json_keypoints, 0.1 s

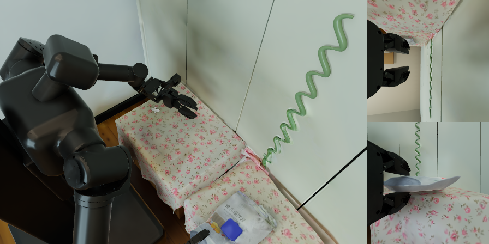R 211 -441 12, 99 -11 -1, -1 0 -100, 48. L 483 -54 199, 25 -97 0, 0 0 100, 41. Camera -26 -575 1174, 37 43 -82, 76 -65 0
{"right": {"points": [92.0, -427.0, 14.1, 211.7, -440.7, 46.7, 210.7, -440.6, -21.7]}, "left": {"points": [452.7, 62.1, 199.1, 483.0, -54.0, 229.7, 482.9, -54.0, 168.2]}}

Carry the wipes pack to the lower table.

{"right": {"points": [92.1, -426.4, -2.0, 211.5, -440.4, 8.8, 211.1, -440.4, -16.7]}, "left": {"points": [452.6, 61.9, 199.2, 482.9, -54.3, 230.0, 482.8, -54.2, 168.1]}}
